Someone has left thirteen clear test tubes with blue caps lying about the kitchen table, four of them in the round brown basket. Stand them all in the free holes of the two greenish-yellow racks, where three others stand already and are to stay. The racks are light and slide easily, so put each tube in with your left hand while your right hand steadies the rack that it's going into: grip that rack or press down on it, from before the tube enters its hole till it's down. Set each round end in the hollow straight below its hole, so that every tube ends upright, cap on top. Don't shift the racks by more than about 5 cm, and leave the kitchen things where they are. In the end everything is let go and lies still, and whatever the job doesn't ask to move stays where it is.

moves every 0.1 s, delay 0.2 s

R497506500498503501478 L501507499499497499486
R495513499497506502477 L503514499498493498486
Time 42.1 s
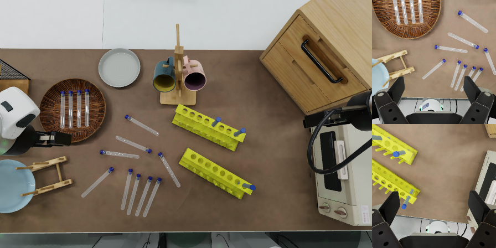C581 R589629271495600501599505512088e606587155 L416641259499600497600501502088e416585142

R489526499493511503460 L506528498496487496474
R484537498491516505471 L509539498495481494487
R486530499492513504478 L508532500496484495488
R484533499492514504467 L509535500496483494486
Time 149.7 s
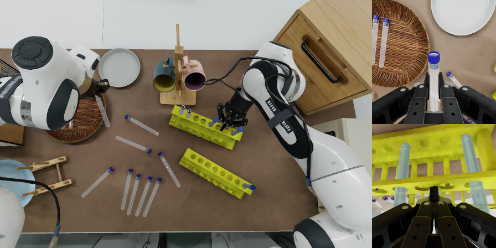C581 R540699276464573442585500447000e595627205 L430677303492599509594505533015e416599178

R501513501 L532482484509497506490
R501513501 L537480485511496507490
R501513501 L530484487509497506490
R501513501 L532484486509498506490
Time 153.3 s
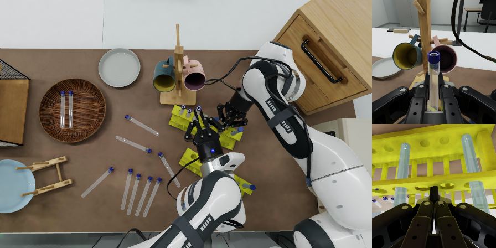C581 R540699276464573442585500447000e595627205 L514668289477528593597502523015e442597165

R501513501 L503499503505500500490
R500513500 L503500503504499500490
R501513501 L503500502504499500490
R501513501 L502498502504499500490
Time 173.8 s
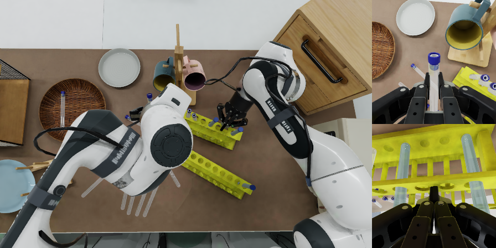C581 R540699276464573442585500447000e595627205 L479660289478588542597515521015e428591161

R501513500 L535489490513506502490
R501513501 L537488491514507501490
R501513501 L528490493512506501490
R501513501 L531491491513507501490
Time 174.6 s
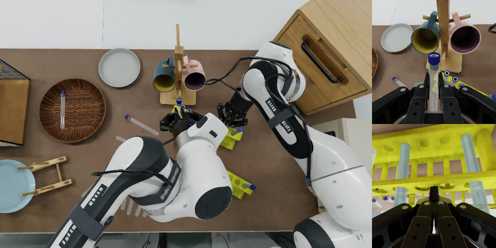C581 R540699276464573442585500447000e595627205 L501657286484574566599513510015e431590157

R501513501 L535498493519513497490
R501513501 L531500495519514496490
R501513501 L528502496520514495490
R501513501 L523504498520514494490
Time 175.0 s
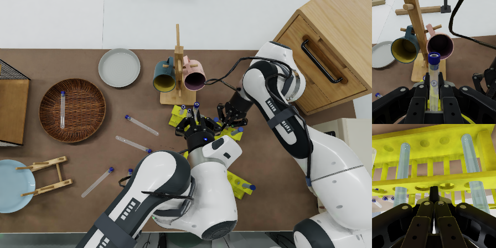C581 R540699276464573442585500447000e595627205 L513658285495560580600510499015e432590157

R501513501 L521506500520515492490
R501513501 L517508502519515492490
R501513500 L515510504518515491490
R501513501 L512511504515512492490
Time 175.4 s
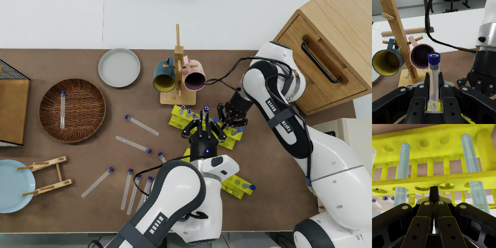C581 R540699276464573442585500447000e595627205 L519661285512541590599506485015e432591157

R501513501 L511510505512511492490
R501513500 L509505504508507494490
R501513501 L506502504506504496490
R501513500 L505500505504501497490
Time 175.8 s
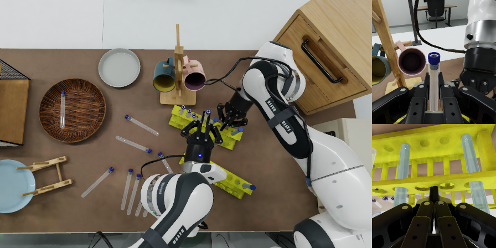C581 R540699276464573442585500447000e595627205 L522666286525529592596502473015e432591159

R501513500 L504499505505501497490
R501513500 L503498505504500498490
R501513501 L503500505504500498490
R501513501 L503500504504499498490
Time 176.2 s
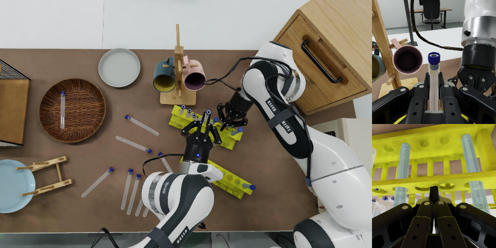C581 R540699276464573442585500447000e595627205 L522668286527527592596501471015e433592161

R501513500 L503500504504499498490
R501513501 L504498503504500499490
R501513501 L505496503504500499490
R501513500 L505493503504500499490
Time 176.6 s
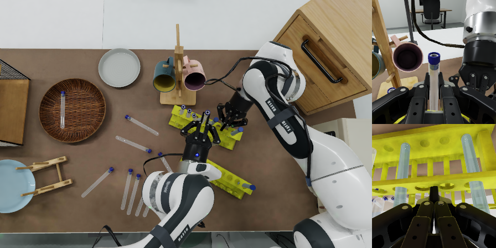C581 R540699276464573442585500447000e595627205 L522671286527527592596501472015e433592162

R501513500 L505492503504500498490
R501513501 L505491503504500498490
R501513500 L505491503504499498490
R501513501 L504493502503499499490
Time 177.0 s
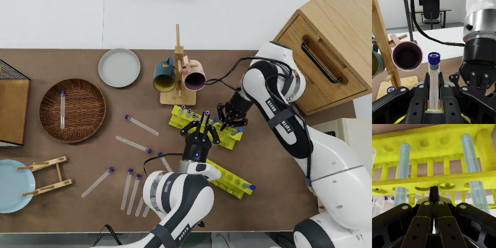C581 R540699276464573442585500447000e595627205 L522671286528526592596501471015e433593162

R501513500 L504496501
R501513501 L502498501
R501513501
R501513501
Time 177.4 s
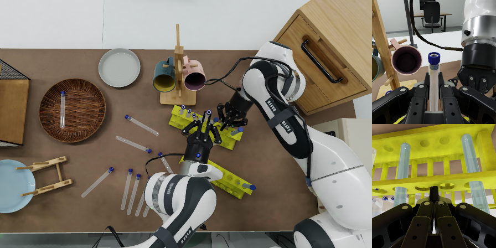C581 R540699276464573442585500447000e595627205 L523669287527524593596501472015e433593162

R501513500
R501513500
R501513501 L500503501
R501513500 L500505501501500499490
R501513500 L501507501
R501513500 L501509500
R501513501 L501511499
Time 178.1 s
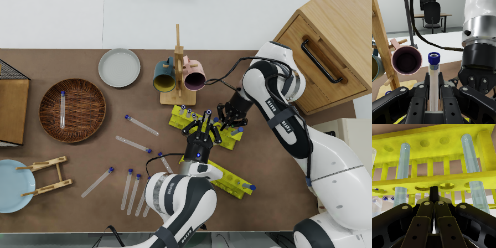C581 R540699276464573442585500447000e595627205 L523670287527523594596500472015e434593163

R501513500 L501512498
R501513500 L500513498
R501513500 L500513497
R501513501 L500515497
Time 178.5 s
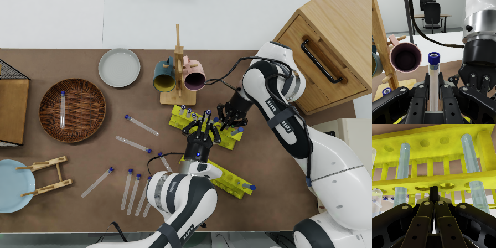C581 R540699276464573442585500447000e595627205 L523673288527523594596500472015e434594164

R501513500 L500517496
R501513500 L500520496
R501513501 L499522496
R501513501 L499523497
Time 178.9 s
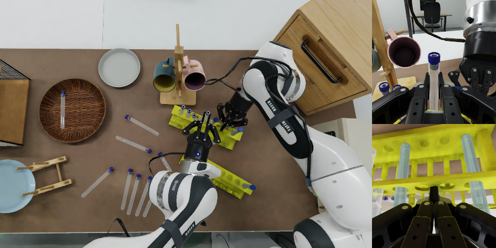C581 R540699276464573442585500447000e595627205 L523678288527523594596500472015e435595166

R501513501 L499523497
R501513500 L499522497
R501513500 L499522497
R501513500 L499515497
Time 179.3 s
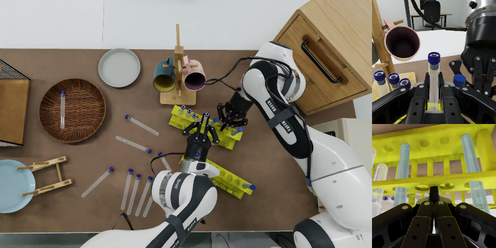C581 R540699276464573442585500447000e595627205 L523684288527523594596500472015e436597169

R501513500 L499514497
R501513500 L499512497
R501513500 L499511497e496503507
R501513500 L499511496500501501490e495503507
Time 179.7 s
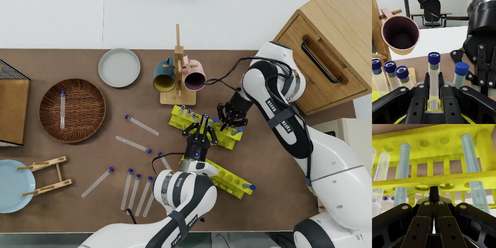C581 R540699276464573442585500447000e595627205 L523689288527523594596500472015e437599172

R501513500 L497511497
R501513500 L495511498
R501513500 L495510498498500501490
R501513500 L496509497
